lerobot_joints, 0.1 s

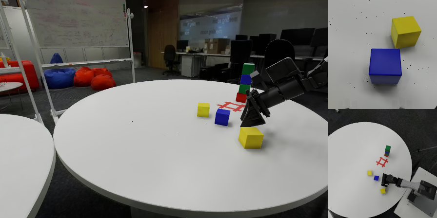R joints 9 88 32 18 -13 -8, 349 89 26, 72 34 -61, 41 -91 -3, 74. Camera 151 660 303, 69 -61 -39, -66 -75 -1
{"j1.pos": 9.3, "j2.pos": 88.3, "j3.pos": 31.7, "j4.pos": 18.2, "j5.pos": -12.9, "j6.pos": -7.8, "grip.pos": 100}

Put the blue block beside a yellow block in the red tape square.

{"j1.pos": 10.1, "j2.pos": 94.0, "j3.pos": 36.4, "j4.pos": 25.6, "j5.pos": -10.9, "j6.pos": -6.4, "grip.pos": 100}
